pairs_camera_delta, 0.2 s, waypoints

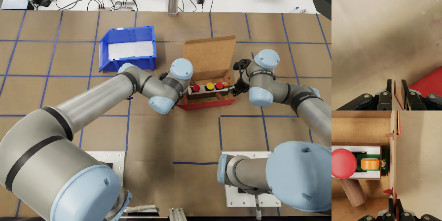R 356 -85 943, -1 32 95, 99 -13 6, 6. L 50 -42 912, -2 33 95, 47 -83 29, 16. Camera 959, 1 -31 -95

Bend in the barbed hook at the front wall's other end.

R: position x=+0 y=+0 z=+0 rotation rx=-0.1 ry=+0.0 rz=+0.1 grip=-6 | L: position x=-1 y=+6 z=+19 rotation rx=-0.2 ry=+0.1 rz=+0.0 grip=+1
